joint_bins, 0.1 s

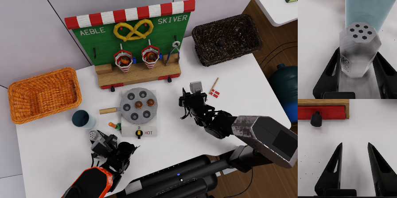R joints 30 100 -30 -33 -32 21, 354 -226 51, 86 -14 -49, -16 -99 0, 34. L joints -48 112 -18 -50 73 -48, 294 226 24, 85 46 -25, 49 -87 4, 40. Camera 158 28 845, 26 -9 -96, -33 -95 0

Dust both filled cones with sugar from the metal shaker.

128 128 128 128 128 128 90 128 127 126 133 127 126 175
